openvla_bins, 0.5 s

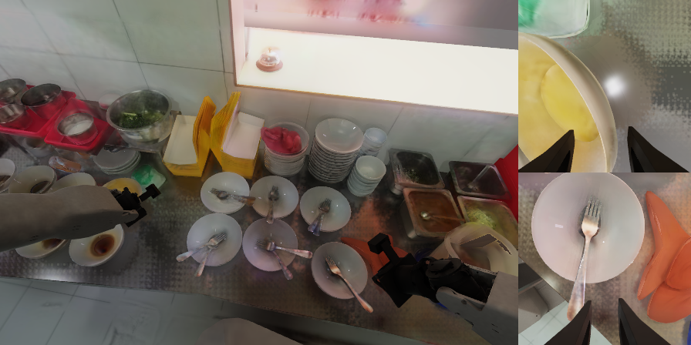R 299 260 636, -19 33 93, 83 -45 33, 21. L -441 125 872, -38 18 91, 58 81 9, 42. Base. Head 21 53. Camera 834, 1 -59 -80

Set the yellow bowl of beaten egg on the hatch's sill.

128 128 128 128 128 128 64 126 135 128 125 127 129 122 128 128 128 128 128
